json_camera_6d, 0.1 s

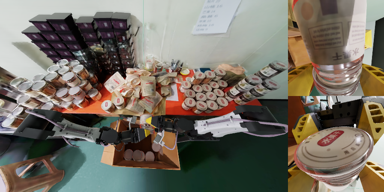R 23 155 506, -98 -14 12, -4 -50 -87, 80. L 16 201 485, 98 -13 14, 8 -38 -92, 84. Camera 974, 0 -51 -86
{"right": {"position": [0.023, 0.155, 0.506], "rotation": [-0.184, 0.856, -0.483, -0.039, -0.497, -0.867], "gripper": 0.080}, "left": {"position": [0.016, 0.201, 0.485], "rotation": [-0.176, -0.916, 0.361, 0.079, -0.379, -0.922], "gripper": 0.084}}

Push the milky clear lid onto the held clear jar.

{"right": {"position": [0.023, 0.159, 0.504], "rotation": [-0.178, 0.857, -0.483, -0.039, -0.497, -0.867], "gripper": 0.039}, "left": {"position": [0.016, 0.196, 0.480], "rotation": [-0.181, -0.922, 0.341, 0.055, -0.356, -0.933], "gripper": 0.043}}
